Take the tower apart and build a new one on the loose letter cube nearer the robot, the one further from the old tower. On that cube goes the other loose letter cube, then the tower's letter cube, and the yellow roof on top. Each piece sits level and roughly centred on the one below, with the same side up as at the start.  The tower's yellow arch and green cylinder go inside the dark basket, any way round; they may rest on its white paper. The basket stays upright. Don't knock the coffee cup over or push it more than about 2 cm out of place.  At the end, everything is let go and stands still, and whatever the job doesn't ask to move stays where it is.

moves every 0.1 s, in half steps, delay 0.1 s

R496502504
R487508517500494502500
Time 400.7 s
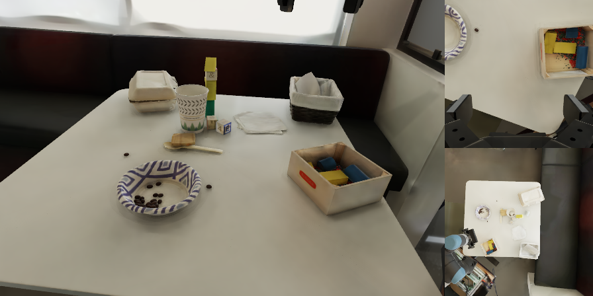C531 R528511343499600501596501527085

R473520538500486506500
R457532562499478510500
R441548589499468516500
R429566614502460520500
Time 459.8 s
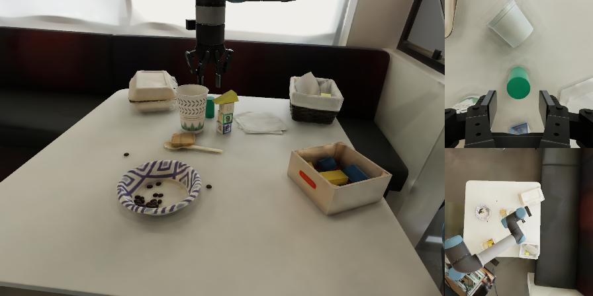C531 R491567438500600500593500536041

R502524500500500500509
R502528500500500500509
R502530500
R504528500
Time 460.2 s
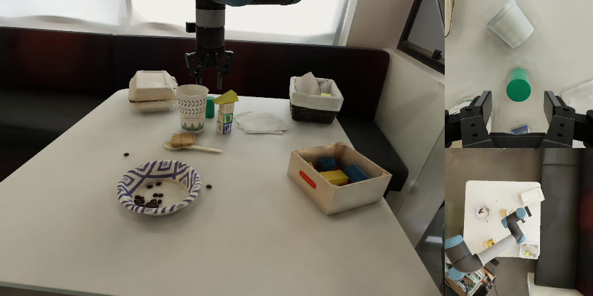C531 R491569438500600500593500536050

R504526500
R504524500
R504524500
R504522500
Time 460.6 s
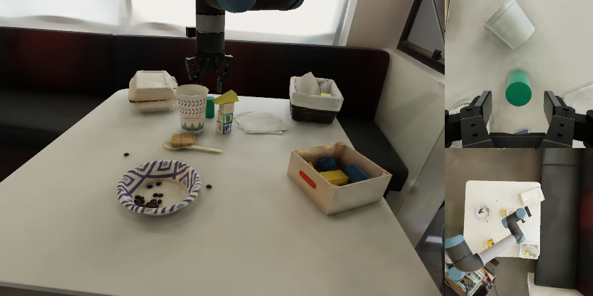C531 R491572438500600500593500536050

R504520500
R504518500
R504516500
R504516500
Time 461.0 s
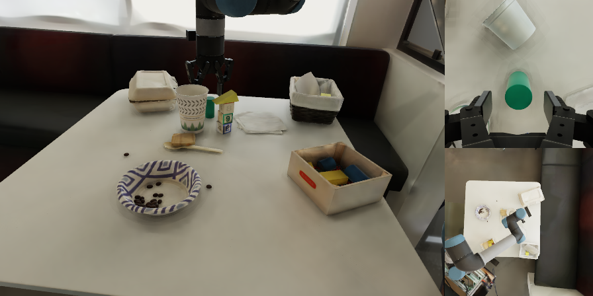C531 R491574438500600500593500536050

R504514500
R504512500
R504512500
R504512500
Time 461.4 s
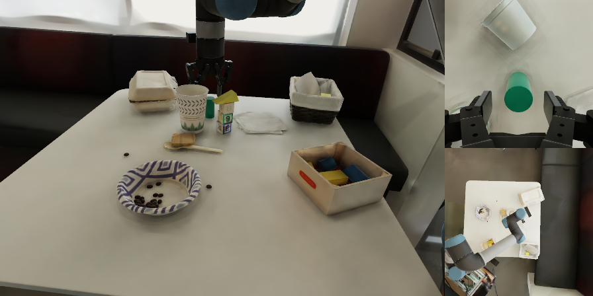C531 R491575438500600500593500536050

R502510502
R502510502
R502510502
R502508502
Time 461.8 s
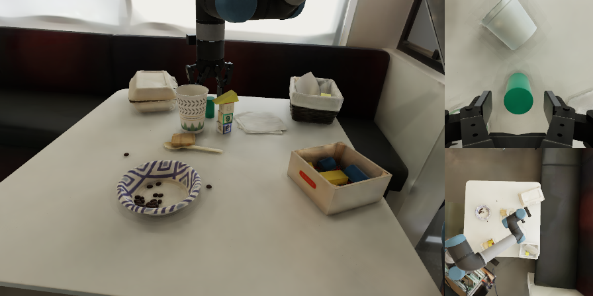C531 R491576438500600500593500536050

R502508500
R504508500
R504508500
R504508500
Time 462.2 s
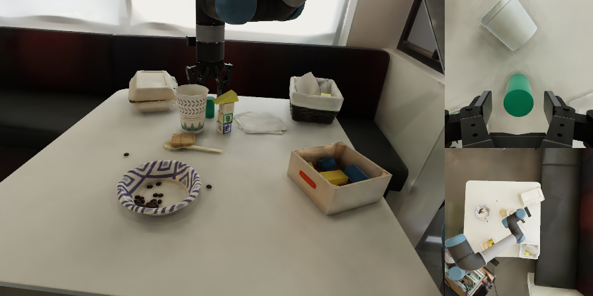C531 R491577438500600500593500536050

R502506500
R502504502
hold
hold
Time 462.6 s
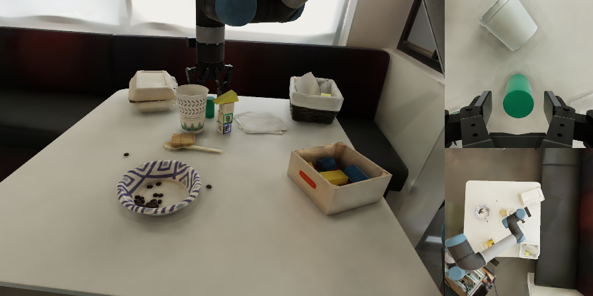C531 R491578438500600500593500536050

hold
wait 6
R500498500500500500460
R500498500500500500460
R500498498500500500460
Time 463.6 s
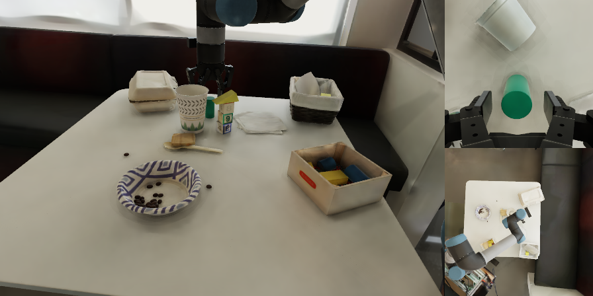C531 R491578438500600500593500536050

hold
R500498500500500500463
R500498500500500500474
R500498498500500500474
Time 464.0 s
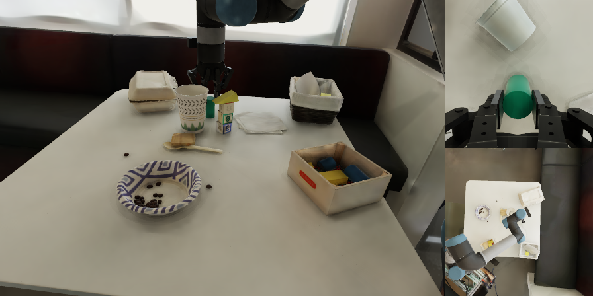C531 R491578438500600500593500536027

R500498498500500500474
R508474499
R516450499
R552424500500508500490
R585406503500518500490
R615396502500524500490
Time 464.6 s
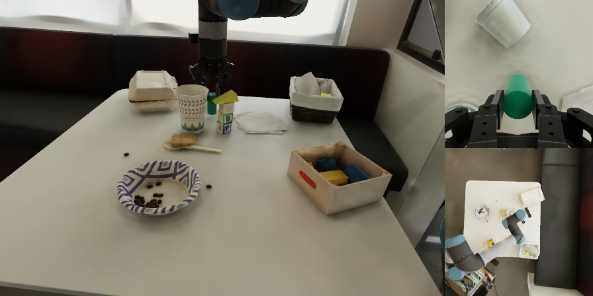C531 R493574438500600500594500535027

R635390503500528500490
R645388502500530500490
R614414501500522500490
R614414501500522500490
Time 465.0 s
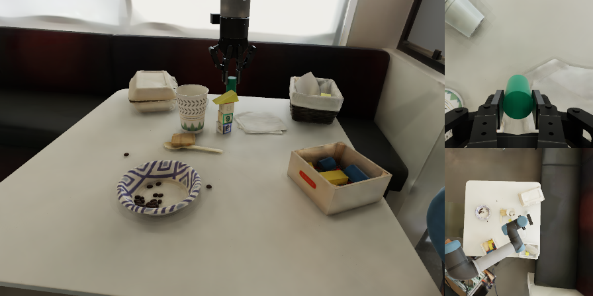C531 R508561439500600500597500525027

R604424499500520500490
R600426500500520500490
R576444500500516500490
R550462500500510500490
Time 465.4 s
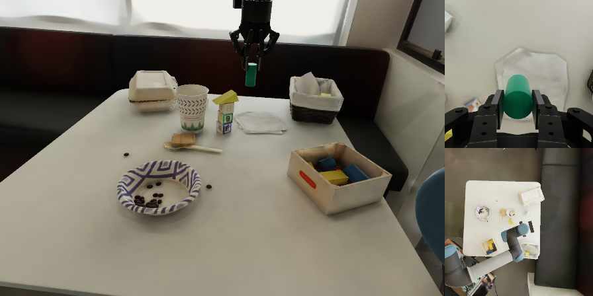C531 R521552439500600500599500517027

R528478500500506500490
R514488499
R508494497
R504496498
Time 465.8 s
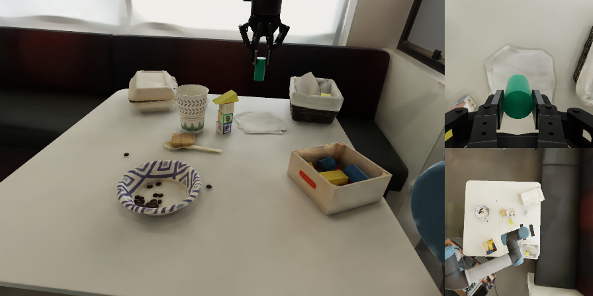C531 R526549439500600499599500514027

R502496498
hold
hold
hold
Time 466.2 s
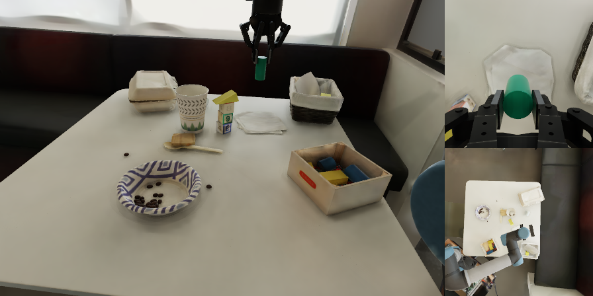C531 R526548439500600500599500513027

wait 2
R529504506500506500490
R600506516500520500490
R690512520502536500490
R766516516502552500490
R730514509502544500490
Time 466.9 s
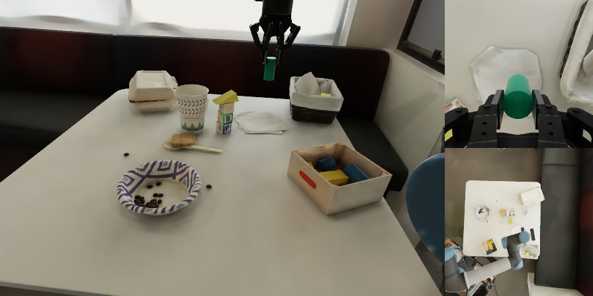C531 R536549440500600499600500506027

R735514497502546500490
R692512488502538500490
R638510489500528500490
R588506491500518500490
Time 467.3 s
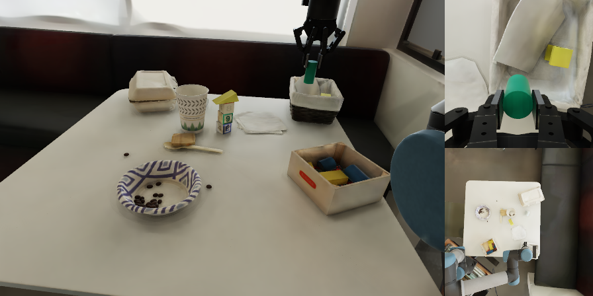C531 R564550440500600500599500487027

R548504494500510500490
R524502498
R512500499
R506500501
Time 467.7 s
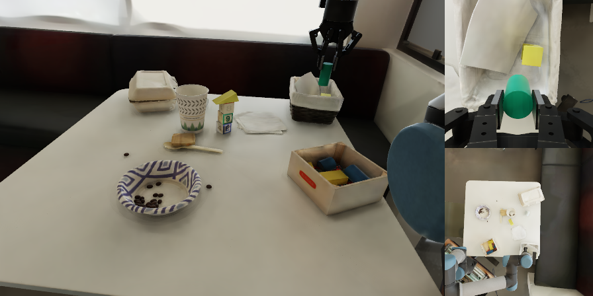C531 R572551439500600500598500481027

hold
hold
hold
hold
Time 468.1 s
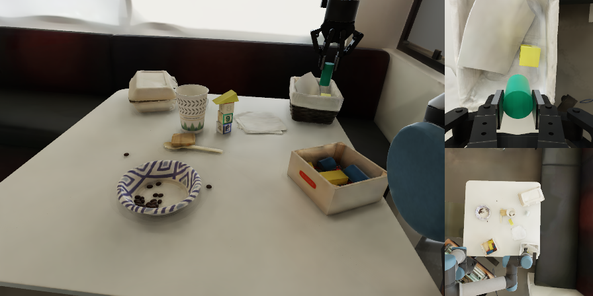C531 R573551439500600500598500481027

hold
R498508498
R496516496
R496524496
R496530494
R496534494
R495536492
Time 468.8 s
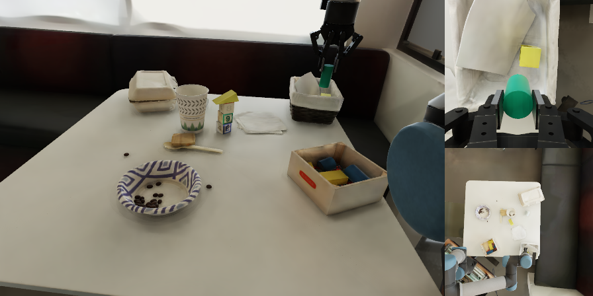C531 R573553439500600501598500481027

R495538492
R493536493
R494536495
R496538496
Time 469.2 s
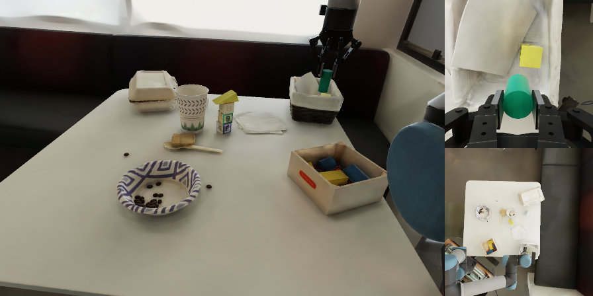C531 R573556439500600501598500481027

R496538496
R496540496
R496540496
R496540496
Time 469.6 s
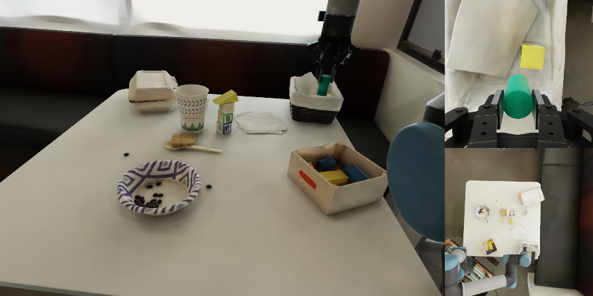C531 R573560438500600501598500481027

R496540498
R496540498
R496534498
R496532496
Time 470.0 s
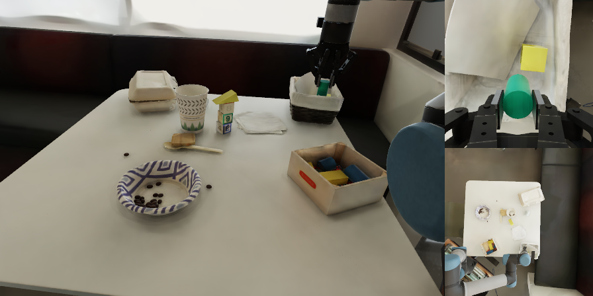C531 R573564438500600501598500481027

R498532496
R498532496
R498532496
R498532498
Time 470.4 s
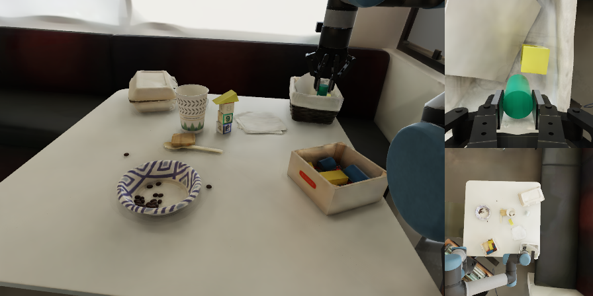C531 R573567438500600501598500481027

R498530498
R498528498
R498526498
R498524498
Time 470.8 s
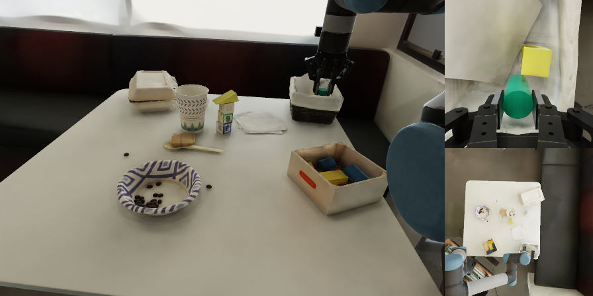C531 R573569438500600501598500481027

R498522496
R498520496
R498518496
R498518498
